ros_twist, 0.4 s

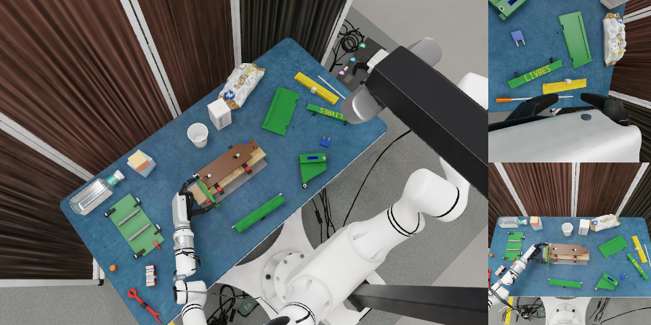R 377 -464 278, 44 28 -86, 86 16 49, 29, tips -10 74 129, -9 126 135, -15 88 81, -33 87 76, -52 92 73. L 435 133 125, -3 -98 -18, 100 -3 2, 94, tips -8 45 138, -9 154 146, 6 89 89, 23 90 84, 42 97 82. Camera 139 207 1201, 26 -21 -94, -64 -77 0

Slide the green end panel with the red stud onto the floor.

right_twist: {linear: {x: 0.000, y: 0.000, z: 0.000}, angular: {x: 0.00, y: 0.00, z: 0.00}}
right_gripper: {position: 0.032}
right_thumb: {thumb_x: 0.000, thumb_y: 0.000, thumb_z: 0.000}
right_index: {index_x: 0.000, index_y: 0.000, index_z: 0.000}
right_middle: {middle_x: 0.000, middle_y: 0.000, middle_z: 0.000}
right_ring: {ring_x: 0.000, ring_y: 0.000, ring_z: 0.000}
right_little: {little_x: 0.000, little_y: 0.000, little_z: 0.000}
left_twist: {linear: {x: 0.018, y: -0.001, z: 0.000}, angular: {x: 0.00, y: 0.00, z: 0.00}}
left_gripper: {position: 0.048}
left_thumb: {thumb_x: 0.000, thumb_y: 0.000, thumb_z: 0.000}
left_index: {index_x: 0.000, index_y: 0.000, index_z: 0.000}
left_middle: {middle_x: 0.000, middle_y: 0.000, middle_z: 0.000}
left_ring: {ring_x: 0.000, ring_y: 0.000, ring_z: 0.000}
left_little: {little_x: 0.000, little_y: 0.000, little_z: 0.000}
